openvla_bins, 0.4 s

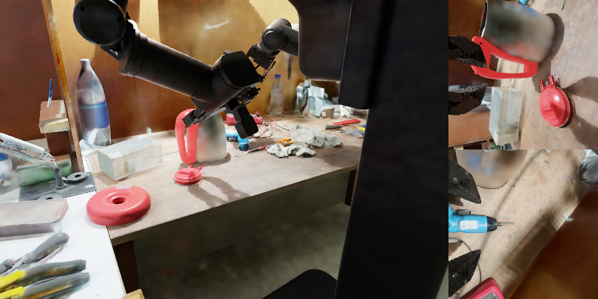R 14 -147 1164, -48 70 54, 31 -44 84, 80. L -100 -81 887, -56 34 76, -66 37 -65, 29. Camera 410, 0 -93 -37

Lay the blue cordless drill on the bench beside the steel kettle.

done
